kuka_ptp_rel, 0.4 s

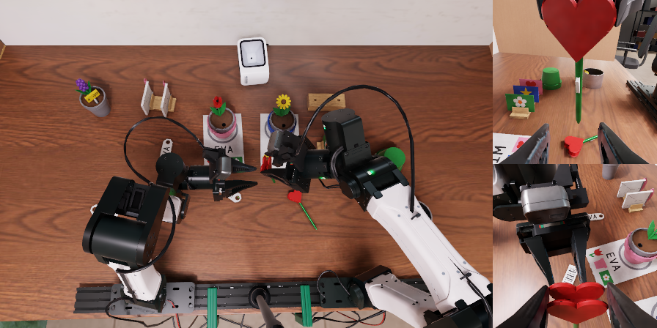R joints 22 75 59 -32 -42 -36, 267 -20 247, 20 80 -56, 97 -25 -1, 40. L joints -14 108 27 84 77 -6, 264 13 168, 0 -100 -1, -100 0 6, 35. Camera 32 51 926, 33 -3 -94, -2 -100 3

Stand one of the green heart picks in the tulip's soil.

R: PTP_REL {A1 -0.05, A2 -0.06, A3 0.00, A4 0.07, A5 -0.13, A6 -0.08}
R: GRIP(0.0)
L: PTP_REL {A1 -1.68, A2 1.24, A3 0.36, A4 2.23, A5 -1.79, A6 -1.15}
L: GRIP(33.7)
